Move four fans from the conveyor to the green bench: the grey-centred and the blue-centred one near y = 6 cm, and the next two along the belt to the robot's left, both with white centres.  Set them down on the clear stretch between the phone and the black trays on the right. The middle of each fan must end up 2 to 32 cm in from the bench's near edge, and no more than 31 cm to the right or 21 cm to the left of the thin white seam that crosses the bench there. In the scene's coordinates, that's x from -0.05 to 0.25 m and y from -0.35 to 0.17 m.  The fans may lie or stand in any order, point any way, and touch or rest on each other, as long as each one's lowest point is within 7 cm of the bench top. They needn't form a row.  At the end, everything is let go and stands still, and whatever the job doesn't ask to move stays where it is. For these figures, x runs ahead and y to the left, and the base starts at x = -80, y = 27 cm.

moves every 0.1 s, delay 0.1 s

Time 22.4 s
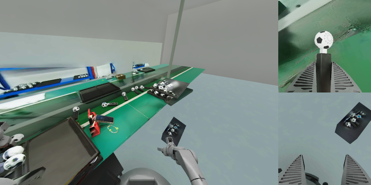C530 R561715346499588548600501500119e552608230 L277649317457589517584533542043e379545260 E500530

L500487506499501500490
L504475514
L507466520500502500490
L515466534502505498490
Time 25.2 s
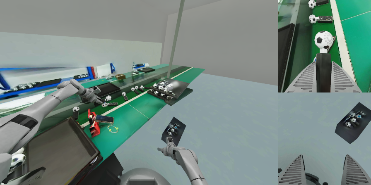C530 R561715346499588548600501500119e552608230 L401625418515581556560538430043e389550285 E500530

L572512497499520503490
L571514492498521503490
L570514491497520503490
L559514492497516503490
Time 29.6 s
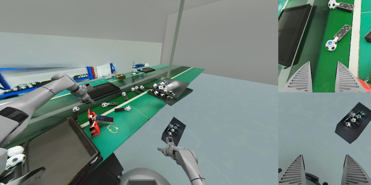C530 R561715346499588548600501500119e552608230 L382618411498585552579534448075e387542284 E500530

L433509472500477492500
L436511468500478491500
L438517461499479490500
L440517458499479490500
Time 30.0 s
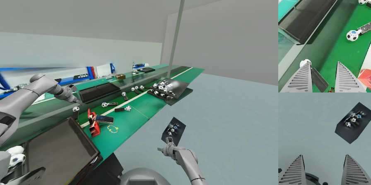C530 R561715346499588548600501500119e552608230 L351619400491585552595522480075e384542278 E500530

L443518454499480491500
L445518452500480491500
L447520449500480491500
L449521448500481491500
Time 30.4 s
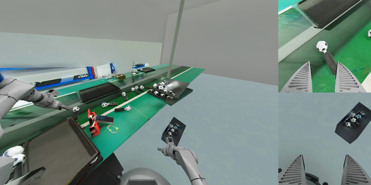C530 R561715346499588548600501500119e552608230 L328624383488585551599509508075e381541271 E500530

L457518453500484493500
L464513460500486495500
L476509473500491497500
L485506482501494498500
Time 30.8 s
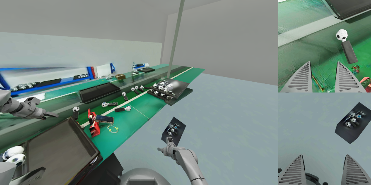C530 R561715346499588548600501500119e552608230 L312629366485586548596500529075e380541266 E500530

L493503493501497499500
L498503496
hold
L500499502
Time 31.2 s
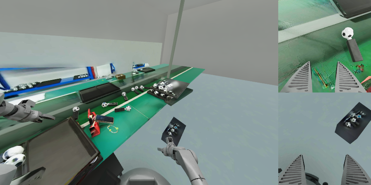C530 R561715346499588548600501500119e552608230 L309631362484586548594499534075e379541265 E500530

hold
L501499502
L501499502
hold
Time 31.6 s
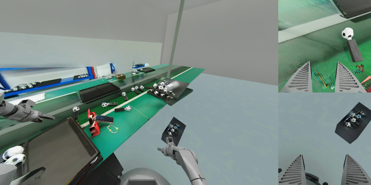C530 R561715346499588548600501500119e552608230 L309631362484586548594499534075e379541265 E500530

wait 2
B504499500
B508496500
B512493500
B515490500
B517489500
B518488500
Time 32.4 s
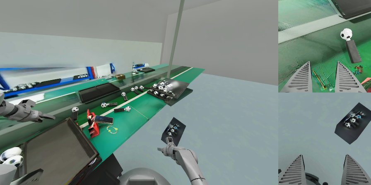C530 R562715347499588548600501500119e552608230 L310631363484586548594499533075e380541265 E500530

B518488500
B518488500
B518488500
B518488500
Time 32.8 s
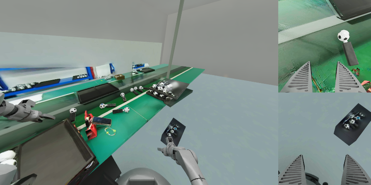C530 R561714345500588548600501498119e549608229 L309630367485586548595499532075e377540268 E500530

B518488500
B518488500
B518488500
B518488500
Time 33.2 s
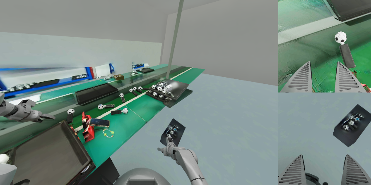C530 R558719346499588548600501500119e548612230 L306634364484586548594499533075e376545266 E500530

B518488500
B518488500
B518488500
B518488500
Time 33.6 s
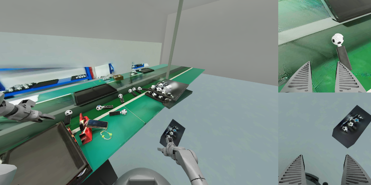C530 R561715347498588548600501501119e553609230 L309631361484586548594499534075e380542264 E500530

B518488500
B518488500
B518488500
B518487500
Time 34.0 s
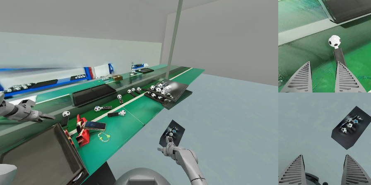C530 R565715349499588548600501500119e555608233 L313630365484586548594499534075e383541268 E500530

B518487500
B518487500
B518488500
B518488500
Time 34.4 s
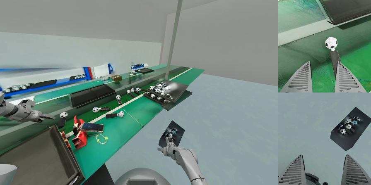C530 R566719349498588548600501501119e558612232 L314634363484586548594499534075e385545266 E500530

B518488500
B518488500
B518488500
B518488500
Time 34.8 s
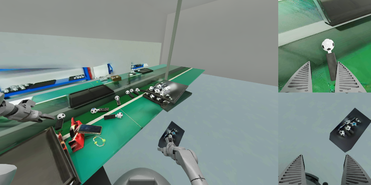C531 R560717344499588548600501499119e550610228 L309633363485586548595499533075e378543264 E500530

B518488500
B518488500
B518488500
B518488500
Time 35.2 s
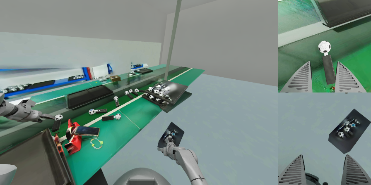C530 R565713346498588548600501501119e556606230 L313628361484586548594499534075e383539263 E500530

B514491500
B510494500
B506496500
hold
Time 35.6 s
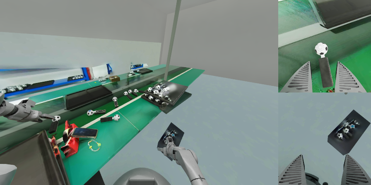C530 R563719346499588548600501500119e554612229 L311634362484586548594499534075e382545264 E500530

hold
hold
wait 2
L499504502500499500500
L499507503501498500500
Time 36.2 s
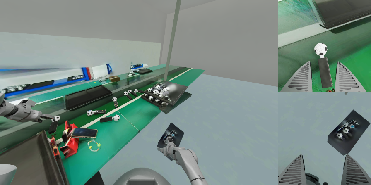C530 R563719346499588548600501500119e554612229 L311634362484586548594499534075e382545264 E500530

L498516505501494500500
L499525506500492500500
L503533505500492500500
L503534504500492500500
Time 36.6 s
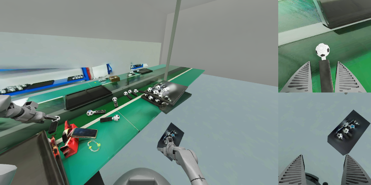C530 R563719346499588548600501500119e554612229 L309640365478585548591500541075e383550265 E500530

L505534498498495500500
L505527498499497500500
L502519498
L502515498500499501500
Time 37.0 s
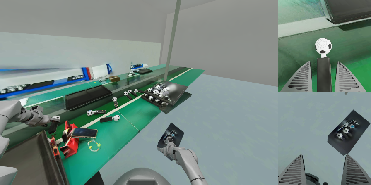C530 R563719346499588548600501500119e554612229 L310651365474585546588501548075e384557266 E500530

L500510498
L502510498
L501505499
L500502499
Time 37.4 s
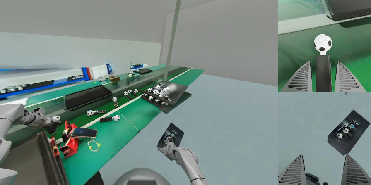C530 R563719346499588548600501500119e554612229 L310655365473585546588501548075e385559265 E500530

hold
hold
L500501499500499500460
L500501499500499500460
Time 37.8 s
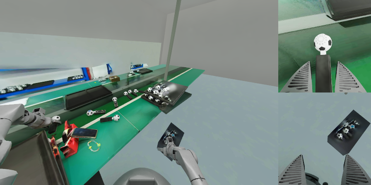C530 R563719346499588548600501500119e554612229 L310655364473585546587501549066e385560265 E500530

L501501499500500500460
L501501499500500500460
L501501499499500499460
L501501499499500499460
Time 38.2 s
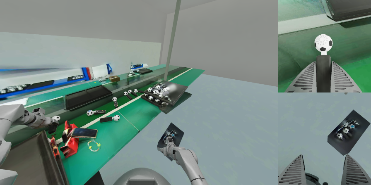C530 R563719346499588548600501500119e554612229 L310655364473584546587502549043e385560265 E500530

L500494501501501500490
L500488503
L504479508501504500490
L507470513502507499490
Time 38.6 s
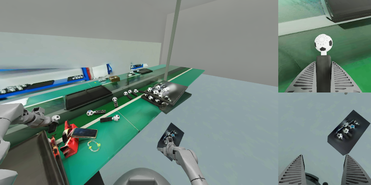C530 R563719346499588548600501500119e554612229 L311652365474584547588501547043e384559265 E500530

L521467522503512499490
L534469528503516498490
L548476529502519498490
L552475531503520498490
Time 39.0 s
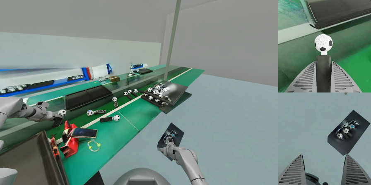C530 R563719346499588548600501500119e554612229 L323643374486584553595497530043e383554265 E500530

L558480530503521499490
L560482528503520499490
L563487525503520499490
L564490523503520499490
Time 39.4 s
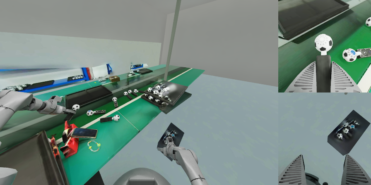C530 R563719346499588548600501500119e554612229 L348637385505582557600493501043e383552266 E500530

L566491521503521500490
L566491521503521500490
L565492520504520501490
L566492519505519501490
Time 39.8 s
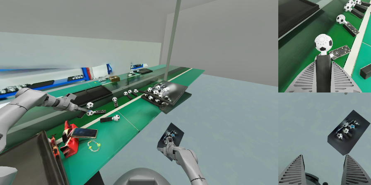C530 R563719346499588548600501500119e554612229 L375635392522581555596492472043e384553268 E500530

L568496515504520501490
L568498514504520501490
L568496516505519502490
L568497515505519502490
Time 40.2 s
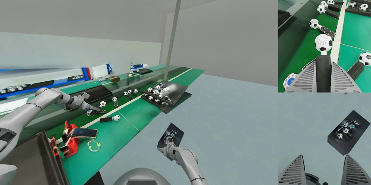C529 R563719346499588548600501500119e554612229 L403636397536579550585495447043e387556273 E500530

L569500513505519501490
L569501513505519502490
L568505512504519503490
L568505513503519504490
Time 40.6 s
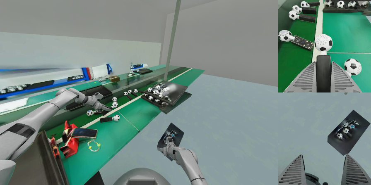C529 R563719346499588548600501500119e554612229 L431640400546578542568499427043e392560281 E500530

L554509513501515504490
L543510513500512504490
L526512511499508504490
L515512510499504503490
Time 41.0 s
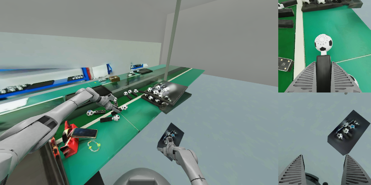C529 R563719346499588548600501500119e554612229 L451647402549581532552502415043e400561292 E500530

L506511508499502503490
L504509505498501503490e509490514
L502505504e506489511
L498498508501500502490
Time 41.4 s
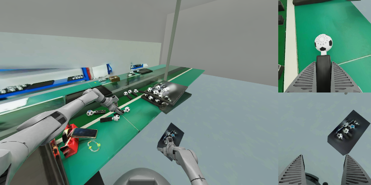C529 R563719346499588548600501500119e554612229 L455654403547584527549500413043e406560298 E500530

L496498506
L497497505
L497497504
L497498503
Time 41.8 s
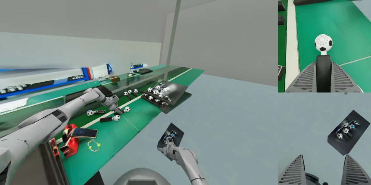C529 R563719346499588548600501500119e554612229 L455654404546585527549501413043e406558300 E500530

L497498503
L498498503
L498499502
hold
hold
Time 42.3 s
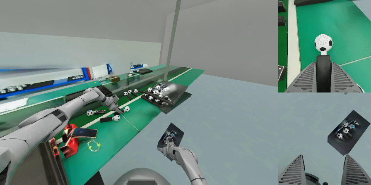C529 R563719346499588548600501500119e554612229 L455653405546585527549502413043e406558300 E500530

hold
L500500500500500500534
L500500500500500500534
L500500500500500500530
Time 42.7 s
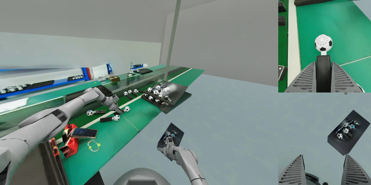C529 R563719346499588548600501500119e554612229 L455653405546585527549502413057e406558300 E500530

L500500500500500500506
hold
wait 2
L502494500
L503488500
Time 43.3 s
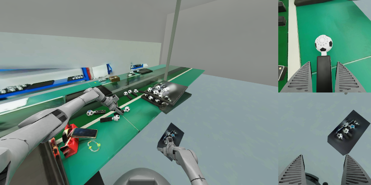C529 R563719346499588548600501500119e554612229 L455653405546585527549502413075e406558300 E500530

L505477501499499501500
L506469502498499502500
L499469509501499508500
L492472515504498512500
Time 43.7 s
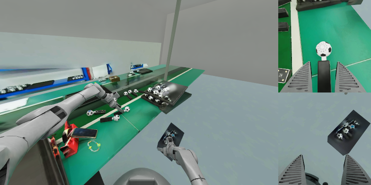C529 R563719346499588548600501500119e554612229 L456644406542586528549504413075e406554301 E500530

L478479520507499517500e501477508
L465486522509500521500e501478507
L449486520509504522500
L439492512508507522500
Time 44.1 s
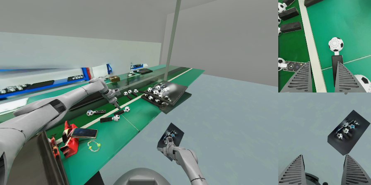C529 R563719346499588548600501500119e554612229 L445638413519591536544525414075e405547303 E500530

L437494499505509517500
L437495490502510512500
L438495480499508508500
L441493474497507506500
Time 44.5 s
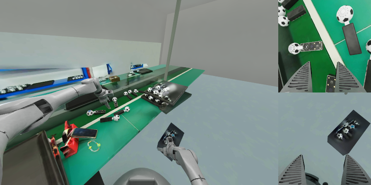C529 R563719346499588548600501500119e554612229 L420636413503591541526538412075e398542297 E500530

L451493474497505503500
L459493477497503502500
L474496482497502501500
L485498487
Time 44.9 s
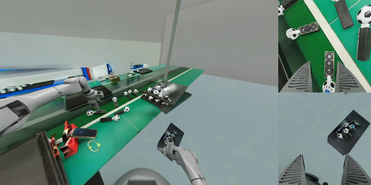C529 R563719346499588548600501500119e554612229 L401633404501593537518537409075e391538289 E500530

L493499493
L500500496e499494499
L504501497e500495500
L502495502
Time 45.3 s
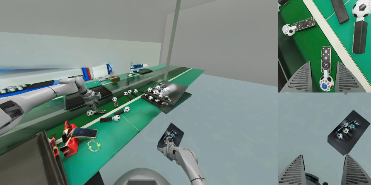C529 R563719346499588548600501500119e554612229 L398634401501593536518535408075e390536287 E500530

L502498501
L503499500
L502502498
L501502498
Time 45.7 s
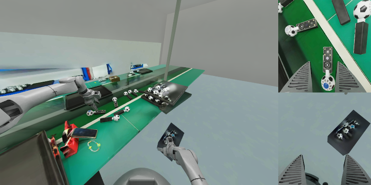C529 R563719346499588548600501500119e554612229 L398633402501593536518536408075e390536287 E500530

hold
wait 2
L498505500499499500500
L497509501498499500500
L494517502496498501500
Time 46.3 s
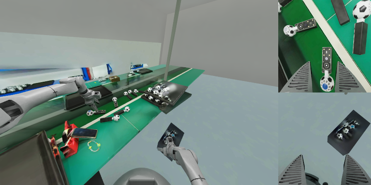C529 R563719346499588548600501500119e554612229 L398634401501594535518535408075e391536288 E500530

L492523502494497501500
L491527504494498502500
L490528506494498504500
L493524506495499504500e524502526
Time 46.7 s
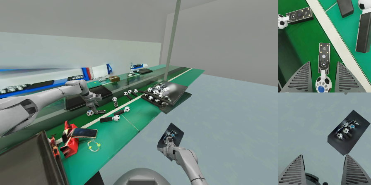C529 R563719346499588548600501500119e554612229 L394645401498596528522528406075e396539295 E500530

L496518507497500504500e521500521
L497507510
L498507507500500502500
L497507503
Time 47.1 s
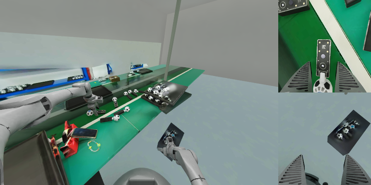C529 R563719346499588548600501500119e554612229 L391652403493597523522524406075e403540302 E500530

L498505503499501502500
L497503501e506498506
hold
L500496504
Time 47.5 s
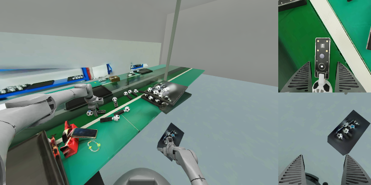C529 R563719346499588548600501500119e554612229 L390655403491597522521523405075e406541304 E500530

L500498503
L500498502
L501498502
L500499501
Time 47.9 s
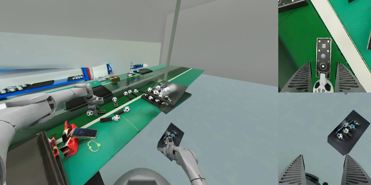C529 R563719346499588548600501500119e554612229 L390654403491597522521524405075e406540305 E500530

hold
hold
L500500500500500500460
L500500500500500500460
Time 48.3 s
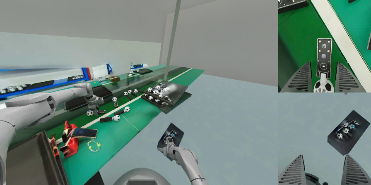C529 R563719346499588548600501500119e554612229 L390654404491597522521524405065e406540305 E500530

L500500500500500500460
L500500500500500500460
L500500500500500500460
L500500500500500500460
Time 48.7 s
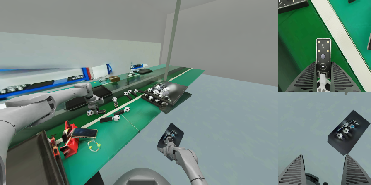C529 R563719346499588548600501500119e554612229 L390654404491597522521524405040e406540305 E500530

L503495501501501498490
L507489501501502496490
L514478505503506492490
L521470507504510490490
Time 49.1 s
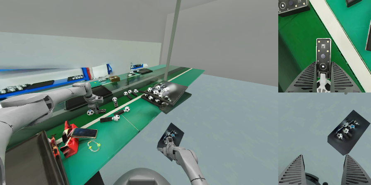C529 R563719346499588548600501500119e554612229 L393651404496597524519525405040e404539303 E500530

L531470513507518492490
L541473518510524494490
L553476519511528496490
L559478517511529498490
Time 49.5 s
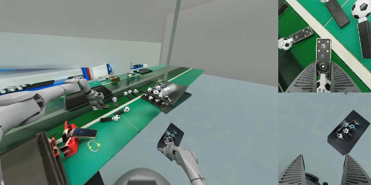C529 R563719346499588548600501500119e554612229 L404641409512594532501532405040e400536300 E500530

L565481513510530499490
L570483509509530500490
L570487503507528502490
L571489498506527503490
